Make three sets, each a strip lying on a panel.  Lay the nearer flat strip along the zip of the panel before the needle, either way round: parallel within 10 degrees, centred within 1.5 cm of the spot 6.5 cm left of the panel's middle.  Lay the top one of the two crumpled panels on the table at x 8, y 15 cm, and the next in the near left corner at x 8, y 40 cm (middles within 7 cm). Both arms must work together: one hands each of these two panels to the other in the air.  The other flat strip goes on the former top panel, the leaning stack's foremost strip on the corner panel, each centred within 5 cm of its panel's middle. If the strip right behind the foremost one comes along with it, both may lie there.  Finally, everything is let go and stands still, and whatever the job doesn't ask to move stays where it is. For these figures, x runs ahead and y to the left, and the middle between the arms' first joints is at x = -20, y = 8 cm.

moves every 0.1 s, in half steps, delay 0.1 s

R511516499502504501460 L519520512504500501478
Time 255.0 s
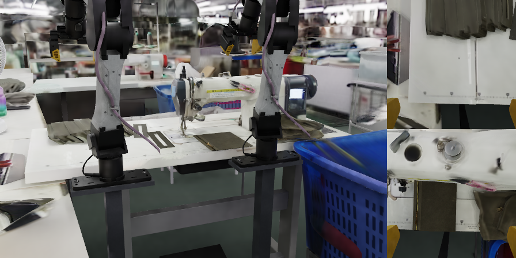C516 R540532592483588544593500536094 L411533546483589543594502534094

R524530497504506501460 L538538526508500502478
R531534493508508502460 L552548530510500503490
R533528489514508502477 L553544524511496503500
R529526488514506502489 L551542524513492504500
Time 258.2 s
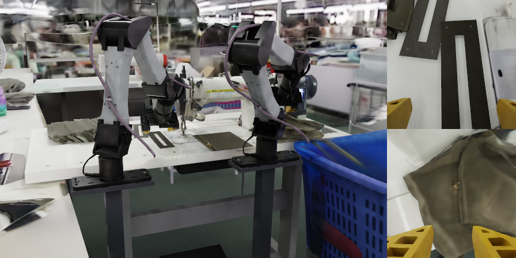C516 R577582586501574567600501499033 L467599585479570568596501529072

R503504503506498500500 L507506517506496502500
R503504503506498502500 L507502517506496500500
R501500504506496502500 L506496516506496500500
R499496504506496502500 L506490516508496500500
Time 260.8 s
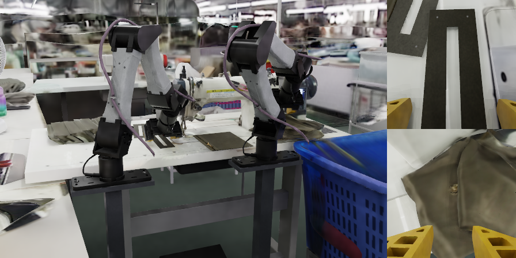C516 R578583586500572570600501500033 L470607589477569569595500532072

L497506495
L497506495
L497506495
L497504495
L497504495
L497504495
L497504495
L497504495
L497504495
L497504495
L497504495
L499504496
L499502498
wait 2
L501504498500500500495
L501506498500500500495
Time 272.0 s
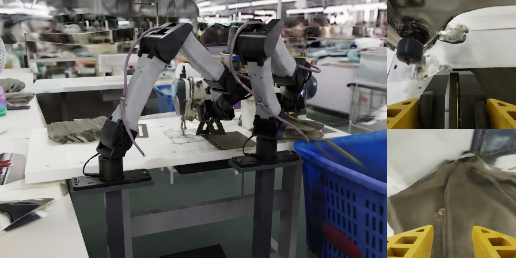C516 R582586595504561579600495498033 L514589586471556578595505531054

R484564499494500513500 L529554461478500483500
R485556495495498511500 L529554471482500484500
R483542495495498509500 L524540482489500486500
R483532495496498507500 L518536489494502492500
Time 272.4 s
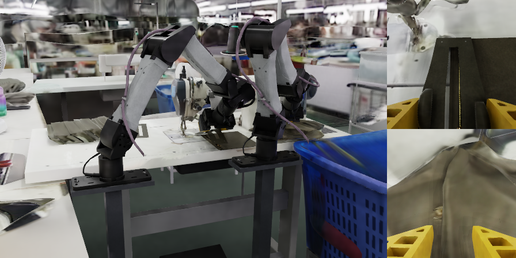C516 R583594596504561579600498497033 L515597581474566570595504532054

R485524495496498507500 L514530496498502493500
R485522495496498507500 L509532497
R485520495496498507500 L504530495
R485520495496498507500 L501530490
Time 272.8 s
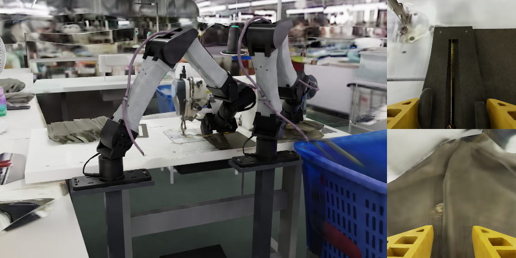C516 R582596596504561579600498497033 L518601582477568570595500531054

R485520495496498507500 L499532489
R485522495496498507500 L497534489
R485520495496498505500 L496530486
R485522495496498507500 L494532484496502505500
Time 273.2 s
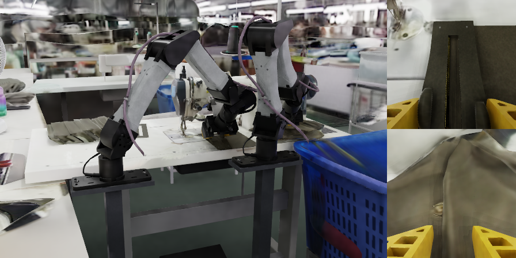C516 R582597596504561579600498497033 L519603582478568570595499531054

R485522495496498507500 L494532486
R485522494496498507500 L494530486
R485518494496498505500 L493526483
R487516494496498505500 L494520486
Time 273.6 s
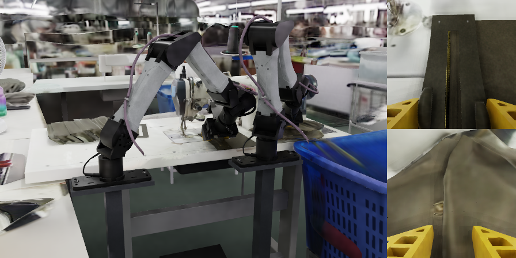C516 R582598596504561579600498497033 L518605582477568570595500531054

R487514496496498505500 L494518486
R487514496496498505500 L496518486
R489512497496498505500 L496518486
R492508498 L495514488
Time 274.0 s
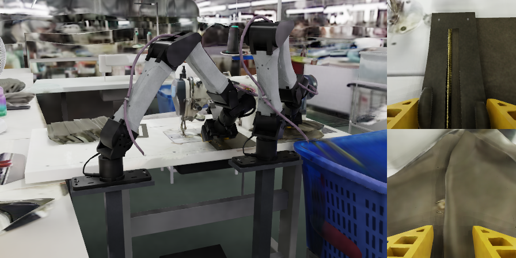C516 R581599596503562578600499497033 L518606582477568570595500531054

R494506498 L498508493
R494504498 L497506495
R494504498 L497504495
R497504497 L497504495
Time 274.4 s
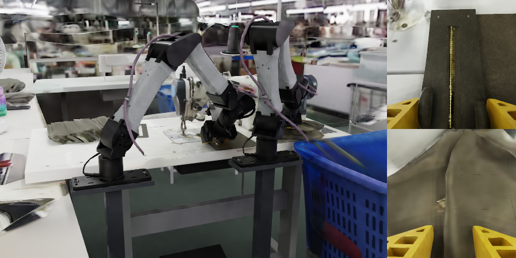C516 R581599596502562578600500497033 L517607582477568570595500531054

R497502497 L497504495
L497504495
L499504498
L499504498
L499504498
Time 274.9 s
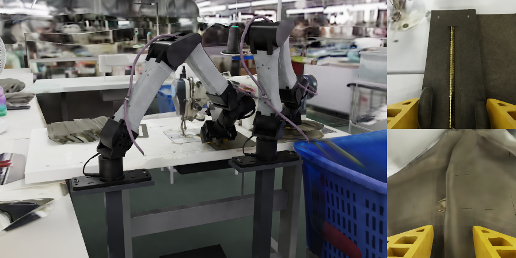C516 R580599596501563578600501498033 L517607581476568570595501531054

L499504498
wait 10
R502500501500500500467 L491502495
R502500501500500500467 L481502494498498499500
R502502501501500498490 L473502492
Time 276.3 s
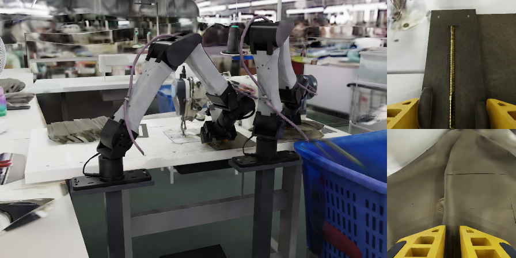C516 R580599596500563578600501498010 L517607581477567570595500531054

R504500501501502498493 L473500492
R504500501501502498493 L478502491
R506500502501502498493 L476502495
R506500502 L474500496496498501500
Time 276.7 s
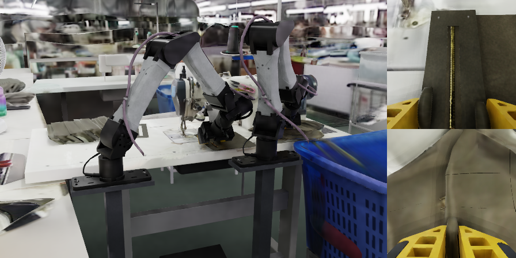C516 R580600595500563578600501498009 L515607580477567571595500532054

R504500501 L472500496
R504500501 L475500499
L479500502
L482502505
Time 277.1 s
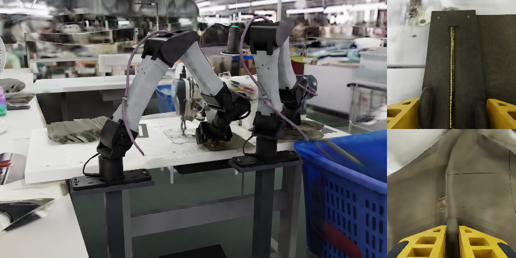C516 R580600596501563578600501498009 L513607578476567570595500532054

L484500506
L484502506
L486500506
L486500506
L486500506
L486500506
L486500506
L486500506
L482500511
L480500517
L479500523
L476498526
L479500523
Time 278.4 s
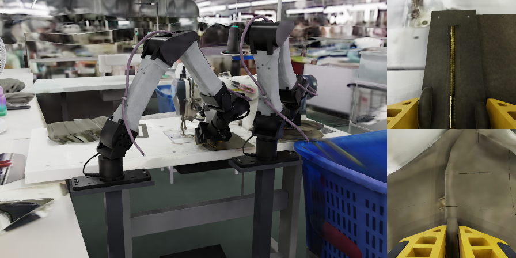C516 R580600596501563578600501498009 L512607579476567570595501532054

L482496518
L487492515
L488488513
L490482514
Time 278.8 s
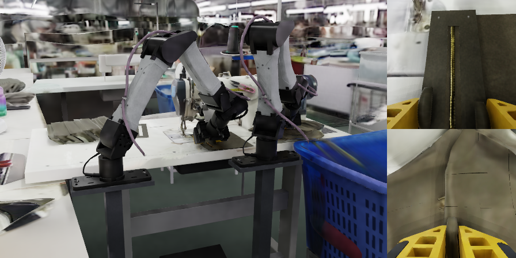C516 R580600596501563578600501498009 L511607580475567570595501532054

L489482516
L491482516
L492482514
L492482514
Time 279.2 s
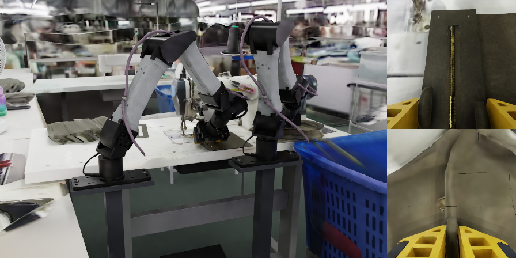C516 R580600596501563578600501498009 L511607580476567570595501532054

L492482514
L492482514
L492482514
L492482514
L492478512
L495474511
L495472509
L500470508
L502470509
L503470511502498494500
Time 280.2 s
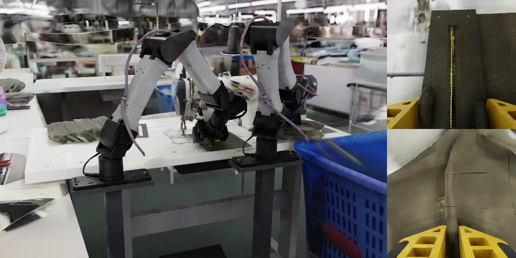C516 R580600596501563578600501498009 L510607579474568569595504532054

L504470514502498492500
L506470514504498493500
L506470514504498493500
L506470514504500493500
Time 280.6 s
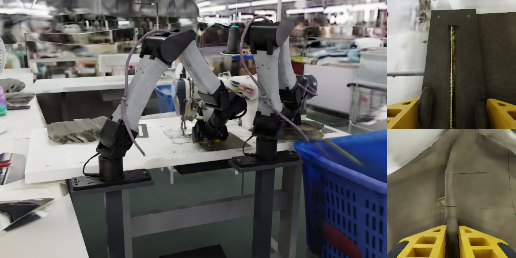C516 R580600596501563578600501498009 L509607579474568568595504532054

L506472514504500493500
L508472515504498493500
L507474512506498493500
L509476513508498494500
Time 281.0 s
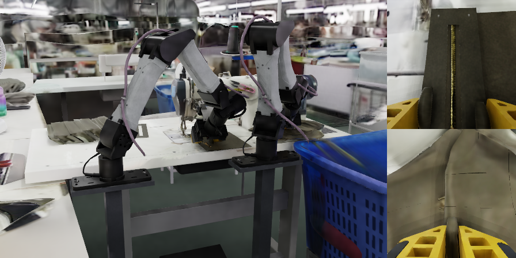C516 R580600596501563578600501498009 L509606579474570567595505532054

L507476512507500496500
L507480511507500496500
L505484510505500497500
L502492507
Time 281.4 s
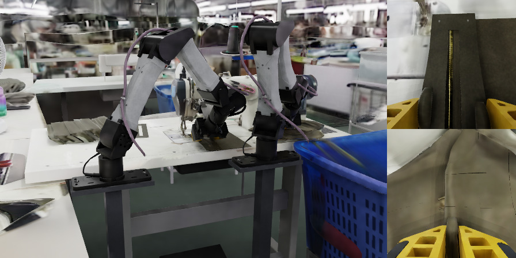C516 R580600596501563578600501498009 L510604580476569568595502532054

L499496504
hold
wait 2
L495502494
L492504491
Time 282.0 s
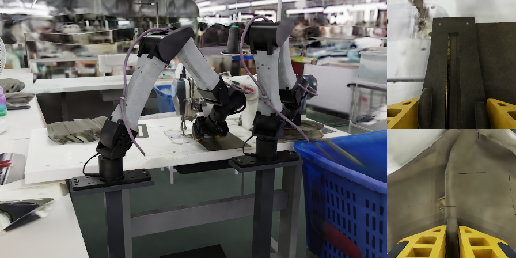C516 R580600596501563578600501498009 L510604580476569568595501532054

L489508486
L488512484
L485516481
L486518483
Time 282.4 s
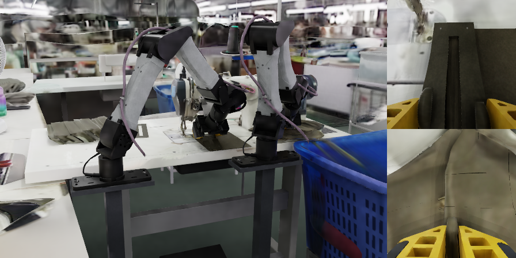C516 R580600596501563578600501498009 L510602581477568570595499532054

L488518484
L488516484
L488516484
L491514487
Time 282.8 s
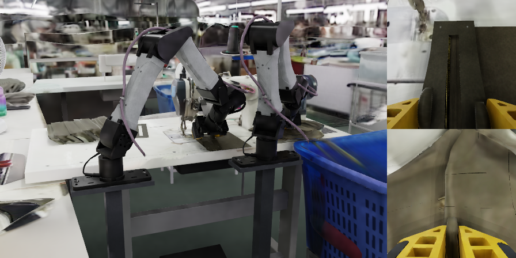C516 R580600596501563578600501498009 L510603580476568569595500532054

L497508491
L499504496
L499502498
hold
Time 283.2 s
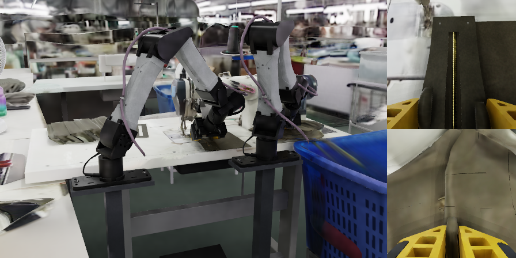C516 R580600596501563578600501498009 L508604579475569569595502532054

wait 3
L500502500500498500534
L500502500500500500534
L500500500500500500516
hold
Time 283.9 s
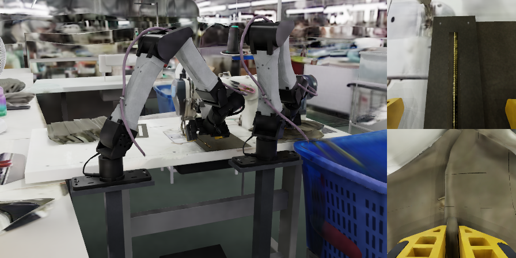C516 R580600596501563578600501498009 L508604579475568569594502533087

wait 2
L501472498
L499442496
L502412499
L514422508506500493500
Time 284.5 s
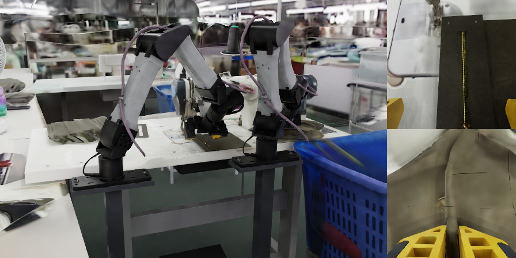C516 R580600596501563578600501498009 L506601577473570566594506533087

R500494500 L510422503509502490500
R502490501 L494426486506504493500
R500484500 L481420471503506497500
R502484501 L487446475500506500500
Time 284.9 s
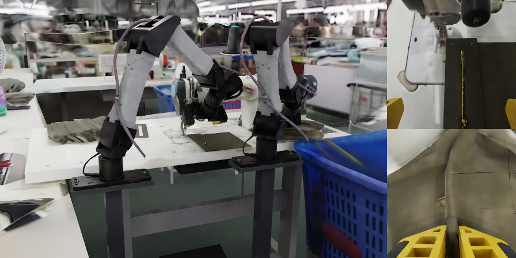C516 R580600596501563577600501498009 L505588577475568569594501533087

R500460500502498499493 L470460466501522502500
R500434500501496498493 L447470453500536506500
R498406499499490496493 L440466449498542508500
R499390502498484491493 L453464461498544506500
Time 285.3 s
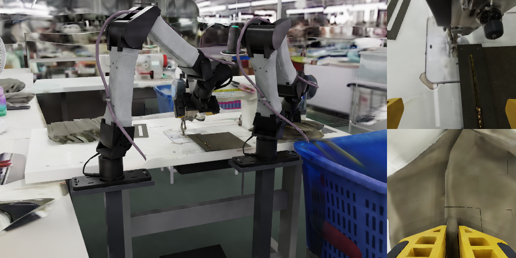C516 R579596593498568573600505498009 L498579570483565574597498524087

R498386501497480489493 L457478470496542507500
R501416504503484489493 L473502477493532510500
R487422500503478489493 L476500476493536510500
R467428484498470493493 L471494471496540507500
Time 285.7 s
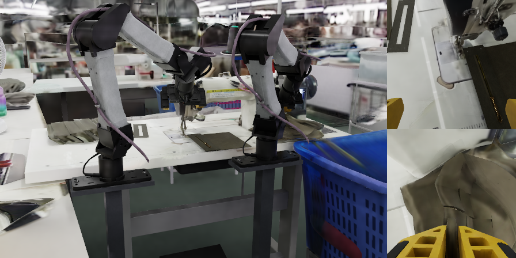C516 R578583592494574567600504504009 L490573565495563577600498509087

R464424487500468492493 L465488469496540505500
R453422490509460490493 L470480468499544502500
R436430483509454492493 L474486463499550502500
R443446487510460495493 L484496468499544504500
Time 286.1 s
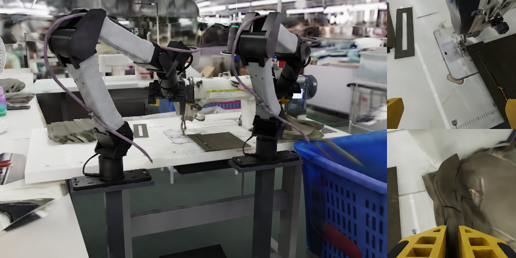C516 R572575587486579560598504518009 L481568560506561579600498494087

R439448488514458494493 L494496465501548502500
R429452481511456497493 L493502460501552502500
R438458484511462497493 L498506466501546502500
R438454486513460498493 L509504463504548499500
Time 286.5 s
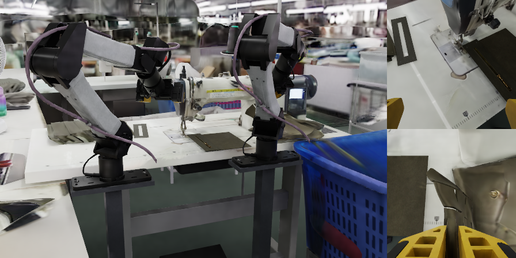C516 R563570583476580555593503537009 L475564555520557580597498478087

R428456476511458499493 L513510458505552497500
R437460481512462502493 L513510462503546497500
R437458481515462500493 L520506460506550495500
R428458476510458501493 L523508457508552494500
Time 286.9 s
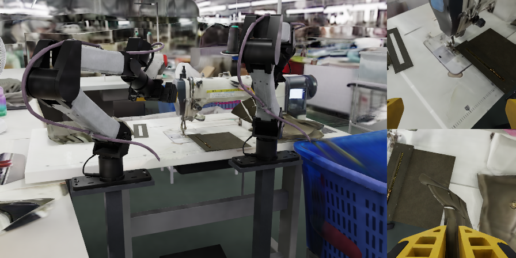C516 R554566579467581549585502553009 L472563550533551579593498463087

R437462479510464503493 L522512461506546495500
R435460479510464503493 L527506458508550494500
R427464472508460502493 L524502453509554490500
R440468476508466502493 L523506457507548492500
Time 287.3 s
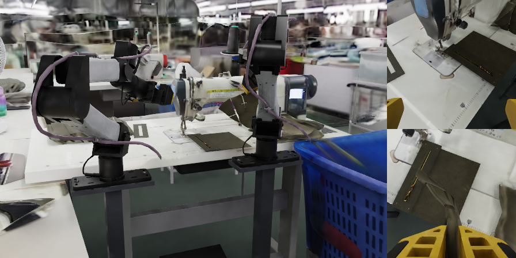C516 R544563575458581541572503569009 L471563546546545577586499449087

R440468476508466500493 L529500452511554491500
R431470471506462500493 L529496446514558488500
R444476477506470502493 L526496456512550489500
R447478476504472501493 L533490466511542491500
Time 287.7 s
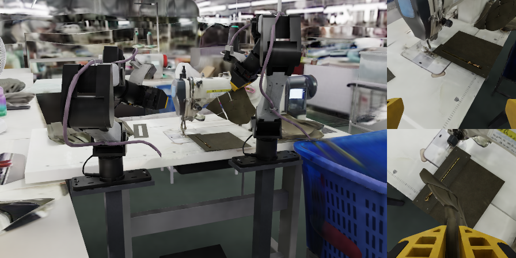C516 R533560571451581532555501583009 L469564541558540571577499437087

R438480471501468498493 L532490476508532494500
R424480469499460496493 L524496484502520494500
R424486469497460495493 L516500488500514494500
R427490472498462493493 L514502489498512493500
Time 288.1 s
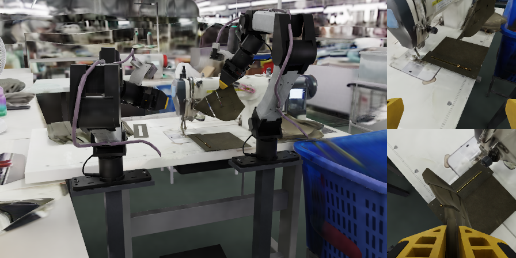C516 R522557567448583521534498594009 L472563538566536566570502429087

R426492474498462493493 L511502491497510495500
R426492476500462494493 L507500496497508497500
R425488478502460494493 L502500499
R431488479502462494493 L500498500
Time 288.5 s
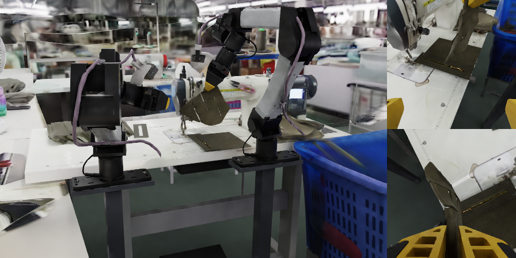C516 R509558561450587504509501600009 L473563537570536562566499425087

R438490484503468497493 L500494500
R450490485502472499493 L499494502
R469488491504482501493 L499494502
R473488492503482503493 L499494502
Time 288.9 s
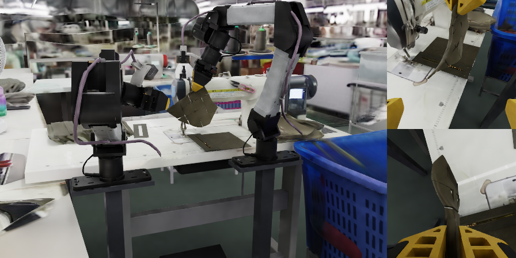C516 R499558559455589495492501600009 L473563537571536561566498425087

R474488490501482502493 L499494502
R474490490501482502493 L499494502
R478492489500484500493 L499494502
R481490488500486500493 L499494502
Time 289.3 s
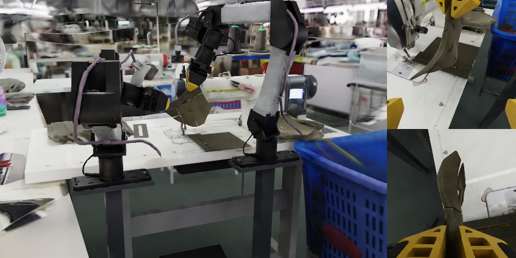C516 R495558558456590492484501599009 L473563537571536561566498425087

R480490490499486502493 L499494502
R482492490499486502493 L499496502
R484492491499488502493
R488490490501490504493
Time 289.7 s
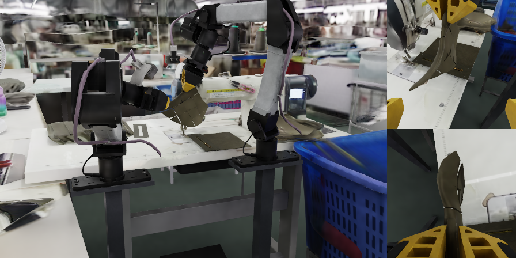C516 R492558557458590489479502598009 L473563537571535561566499425087

R493490494501494504493
R497490495501494504493
R497490495501496504493
R497490495501496504493
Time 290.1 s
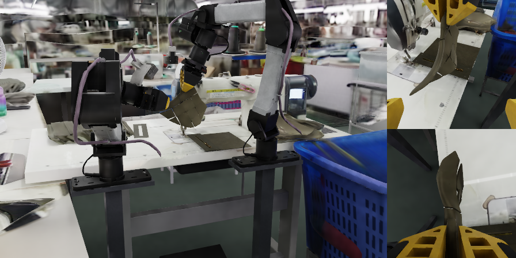C516 R491558557459590489477501597009 L473563537571535561566499425087

R497490495
R497490495
R497492495
R497494495
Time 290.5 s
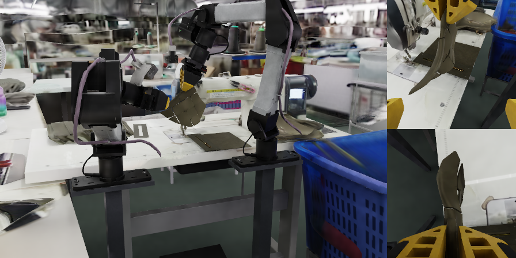C516 R491558557458590489476501597009 L473563537570536561566499425087

R499494496
R499496496
R499496498
hold
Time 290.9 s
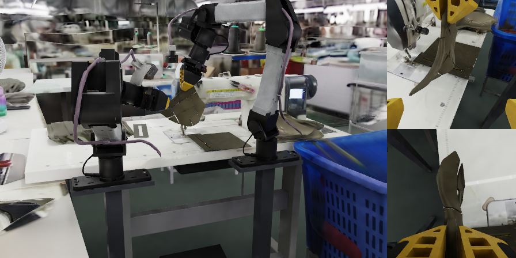C516 R491557556458590488475501597009 L473563537570536562566499425087

hold
hold
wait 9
L518506522500500500467
L533512543500500500467
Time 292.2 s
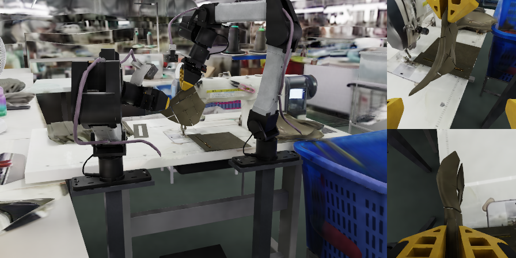C516 R491557556457590488475501597009 L474562538570535562566501425078

L538530547492496498485
L526548539484490497500
L518554530482490499500
L514552523484490499500
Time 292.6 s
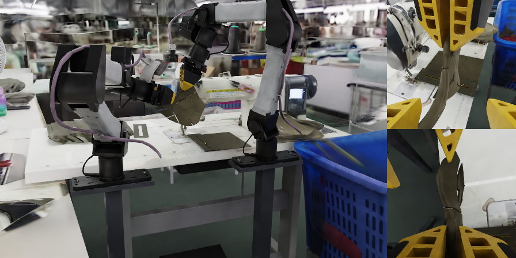C516 R491557556457590488475501597009 L481561547572531562564503423055

L514548515485492500500
L512546508487494502500
L508540507489494501500
L507538504491496502500
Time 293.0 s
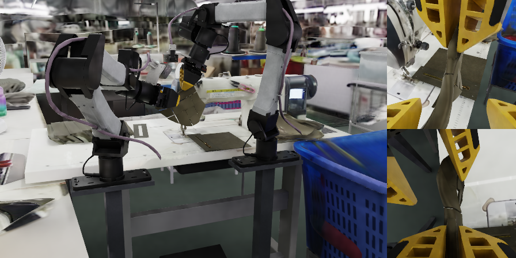C516 R491557556457590488475501597009 L484564551571533562566501425055

L508536502491496502500
L508538500491498502500
L508536500493498502500
L503536497491498502500
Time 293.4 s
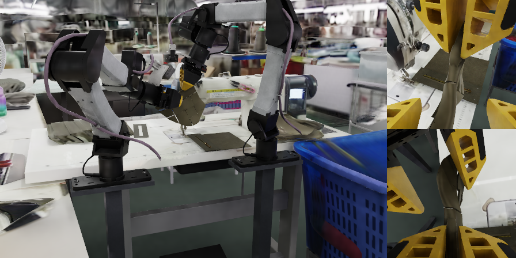C516 R491557556457590488475501597009 L485565552571533563566501425055

L500534492491498502500
L498530491493498502500
L499530489493500502500
L499528489493500502500
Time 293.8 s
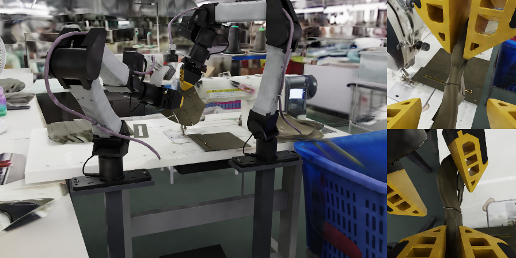C516 R491557556457590488475501597009 L485565553570534563567500425055

L499528489493500502500
L498524491
L500514494
L501506496
